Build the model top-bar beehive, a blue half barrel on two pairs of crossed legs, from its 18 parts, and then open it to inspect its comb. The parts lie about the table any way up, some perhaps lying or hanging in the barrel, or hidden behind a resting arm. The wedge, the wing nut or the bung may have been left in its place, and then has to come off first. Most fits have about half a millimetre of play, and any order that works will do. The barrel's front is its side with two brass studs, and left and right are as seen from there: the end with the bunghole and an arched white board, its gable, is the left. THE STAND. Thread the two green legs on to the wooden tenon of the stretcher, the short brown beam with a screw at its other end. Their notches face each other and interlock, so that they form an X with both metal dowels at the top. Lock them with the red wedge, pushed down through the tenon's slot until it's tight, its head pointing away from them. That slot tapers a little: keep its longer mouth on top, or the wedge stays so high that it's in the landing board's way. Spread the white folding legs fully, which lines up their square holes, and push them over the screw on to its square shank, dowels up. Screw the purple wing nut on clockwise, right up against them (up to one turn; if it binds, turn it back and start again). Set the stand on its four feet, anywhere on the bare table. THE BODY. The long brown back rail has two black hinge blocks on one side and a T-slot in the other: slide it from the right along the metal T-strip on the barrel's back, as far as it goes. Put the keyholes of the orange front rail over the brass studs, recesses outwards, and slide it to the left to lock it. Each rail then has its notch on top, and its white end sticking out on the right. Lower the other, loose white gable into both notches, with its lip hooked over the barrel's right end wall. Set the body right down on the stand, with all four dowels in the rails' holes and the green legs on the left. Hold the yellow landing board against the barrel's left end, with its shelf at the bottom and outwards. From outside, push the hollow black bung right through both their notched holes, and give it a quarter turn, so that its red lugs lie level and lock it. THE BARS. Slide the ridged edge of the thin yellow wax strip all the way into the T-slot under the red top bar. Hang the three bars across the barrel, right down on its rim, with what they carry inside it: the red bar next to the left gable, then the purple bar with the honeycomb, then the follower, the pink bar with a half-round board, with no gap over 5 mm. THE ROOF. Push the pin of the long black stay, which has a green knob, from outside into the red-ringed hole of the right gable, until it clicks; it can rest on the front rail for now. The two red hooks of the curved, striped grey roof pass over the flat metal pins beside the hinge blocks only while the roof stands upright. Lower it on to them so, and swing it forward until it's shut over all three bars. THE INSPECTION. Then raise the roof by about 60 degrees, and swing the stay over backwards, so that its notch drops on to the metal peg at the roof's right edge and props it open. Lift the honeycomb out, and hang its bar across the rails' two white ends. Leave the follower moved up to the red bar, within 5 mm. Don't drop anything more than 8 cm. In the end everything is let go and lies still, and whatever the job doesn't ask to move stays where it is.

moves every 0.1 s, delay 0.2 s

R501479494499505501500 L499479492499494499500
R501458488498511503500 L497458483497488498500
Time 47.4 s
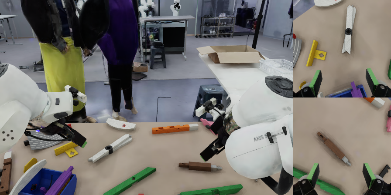C526 R551619391482586548581485557088e597508264 L441609395520584551584512446087e390509265

R502444483498513503500 L495444476496487499500
R502448482498512502500 L495448477496487499500
R502454486498512502500 L497453482496487499500
R502452486497512503500 L498452482496487499500
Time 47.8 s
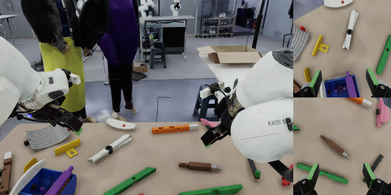C526 R552600386486586549590491543088e599511250 L440589387514585550592507462087e388512250

R502450485497512503500 L496449479496487498500
R502451485498512503500 L496451479496487498500
R501451485498512503500 L497452480496487498500
R502451485498512503500 L498451481496487499500
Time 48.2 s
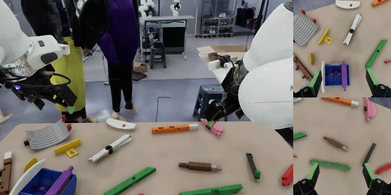C526 R553579380490587548596496526088e599515237 L439569379508587548598502480087e389516240

R502450485497512503500 L497450480496487499500
R501451485497513503500 L496450479496486498500
R500464489498509502500 L498471488498492499500
R501478493499505501500 L500493497
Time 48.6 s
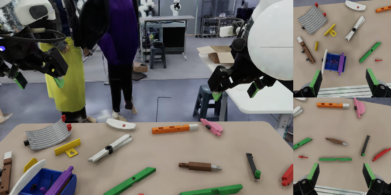C526 R554558374495588547600502508088e597518231 L438547371501590544600499500087e391518236

R501489496499504501500 L501506502
R501489496499504501500 L500501502
R499488496
R500492497500502500500
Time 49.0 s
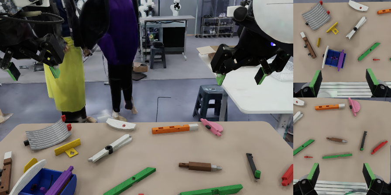C526 R554551372496589546600503501088e596518230 L438546370500590544600499502087e392518236

R500493498
R500493497500502500500
R500492497
R501493497499502500500
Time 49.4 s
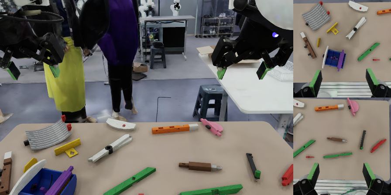C526 R554548371497589546600504499088e595518230 L438546370500590544600499502087e392518236

R501496499
hold
hold
hold
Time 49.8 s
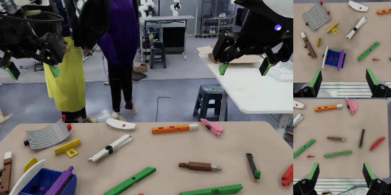C526 R554546370498589545600504497088e595518230 L438546370500590544600499502087e392518236

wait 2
L495514500496500500500
L490529501493500500500
L487536504492500500500
L488533504494500500500
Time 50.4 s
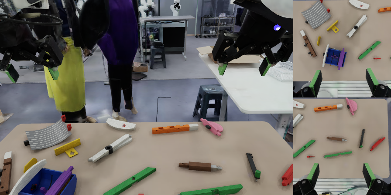C526 R554546370498589545600504497088e594518231 L436549370500592540600500502087e392518236

L489531501494499500500
L490530502494499500500
L494519503496500500500
L495515503497500500500
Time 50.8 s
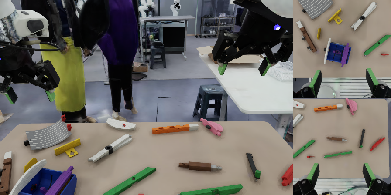C526 R554546370498589545600504497088e594518231 L430565371499596529600500503087e392516240

L495514500497500500500
L494517501497500500500
L496513502498500500500
L497510502498500500500
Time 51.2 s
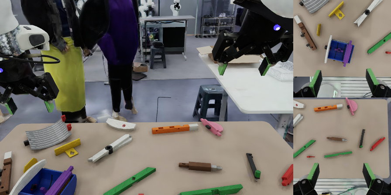C526 R554546370498589545600504497088e594518231 L428571371499597524600500503087e392515242

L498508501
L498507502499500500500
L498508501499500500500
L498508501
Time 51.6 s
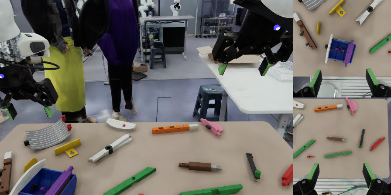C526 R554546370498589545600504497088e594518231 L427574371499598522600501503087e392514243

L498507502499500500500
L499504501
hold
hold
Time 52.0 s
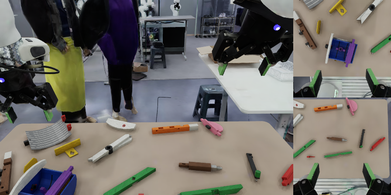C526 R554546370498589545600504497088e594518231 L426577372498598520600501503087e392514244

hold
L514506503499506500500
L527512506499512501500
L530513508499512501500
L528511509499512502493
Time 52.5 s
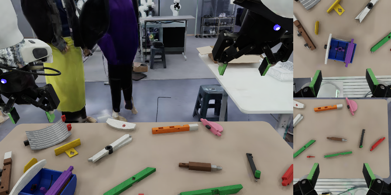C526 R554546370498589545600504497088e594518231 L431579372500598519600501494087e392513247

L528509508499513502493
L529510507500511502494
L528511508500511501494
L529510507499513501494
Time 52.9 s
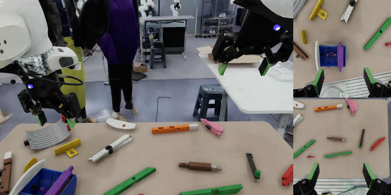C526 R554546370498589545600504497088e594518231 L444584375501598518597503476080e393510256

L530511507499511501494
L530511509499511502494
L530510508500513502494
L529509507499512501495
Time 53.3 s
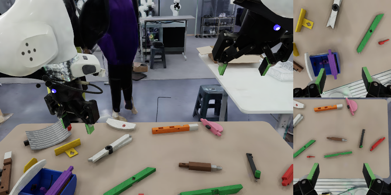C526 R554546370498589545600504497088e594518231 L455588378502599516591505459072e396509265

L528511508499511501495
L529511508499512502495
L531510507500512502500
L530511508499512502494
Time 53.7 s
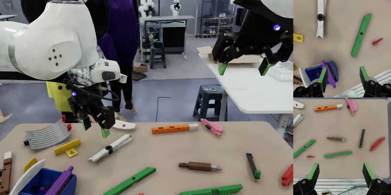C526 R554546370498589545600504497088e594518231 L468593381503599514582506443062e399508275

L529511508499513502494
L529511507499511502500
L530511508500511501495
L530510508500513501495
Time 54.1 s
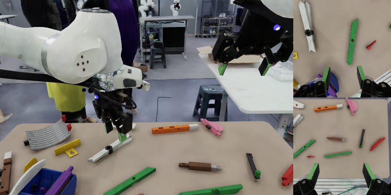C526 R554546370498589545600504497088e594518231 L480598383503599512570506429056e404509286

L529511507499512501500
L529512508499511502494
L530512508499512502494
L529511507499512502500
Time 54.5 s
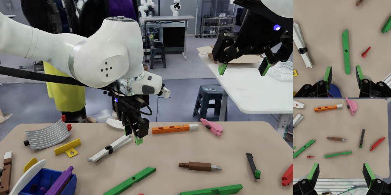C526 R554546370498589545600504497088e594518231 L492602386504599510556507417049e409512296

L529512507499512502500
L529512508499512502500
L529513506499511502500
L528514507499512502493
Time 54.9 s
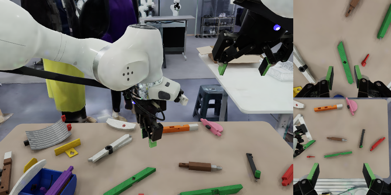C526 R554546370498589545600504497088e594518231 L504608389503600508539506408045e416517306

L529513507500513502493
L528512506500511502495
L528515507499511502500
L528515508499513502500
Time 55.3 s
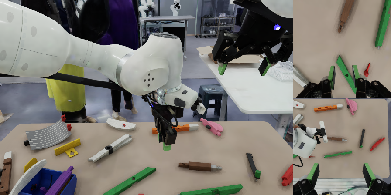C526 R554546370498589545600504497088e594518231 L516614391502600507522506403038e423524315

L527515507499512501500
L527516506499511502500
L524515506499512502500
L523515506500510502500
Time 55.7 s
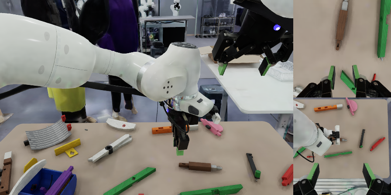C526 R554546370498589545600504497088e594518231 L527621394502600505504505400038e431534322

L516510504500506501500
L509507503500505501500
L507508503500504501500
L508511502500503501500
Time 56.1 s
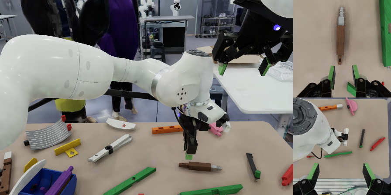C526 R554546370498589545600504497088e594518231 L534625396500600504492504400038e437542326

L508509501500503500500
L506505501500503500500
L504505502
L505507501500502501500
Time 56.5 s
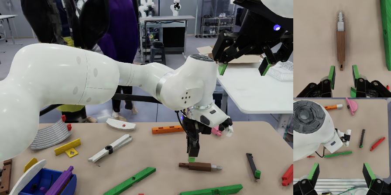C526 R554546370498589545600504497088e594518231 L536629396500600503488503401038e439546328

L505507501500503501500
L505505501
L503502501
hold
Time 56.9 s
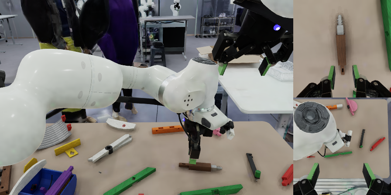C526 R554546370498589545600504497088e594518231 L538632397500600503485503401038e441548328

hold
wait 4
L499508501
L498514502500500499500
L499514502
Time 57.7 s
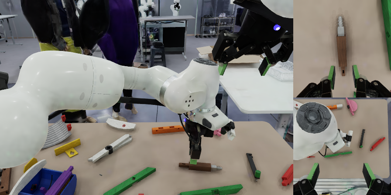C526 R554546370498589545600504497088e594518231 L538632397499600503485503401038e441549329

L499510501
L500507499
L501509499
L500507500
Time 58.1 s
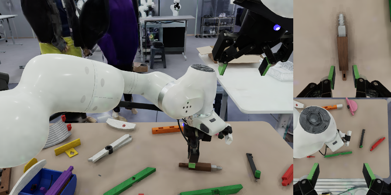C526 R554546370498589545600504497088e594518231 L537637397500600503485503401038e441550329

L500506501
L500506500
L500508500
L501508500
